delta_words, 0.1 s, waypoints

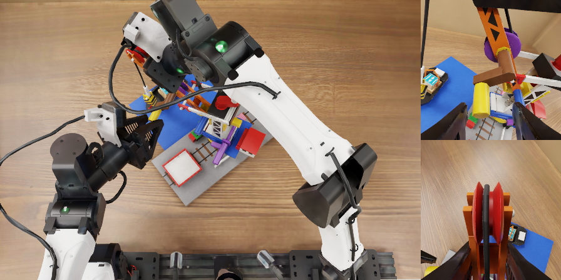R -121 606 350, -59 75 31, 45 -2 89, 27. L -130 669 255, 59 27 76, 77 -47 -43, 38. Camera 890, -1 95 31, 100 1 0

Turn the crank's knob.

R right 0 tipaway 0 close 5 L right 3 down 11 away 13 tipnear 1 ccw 3 open 1
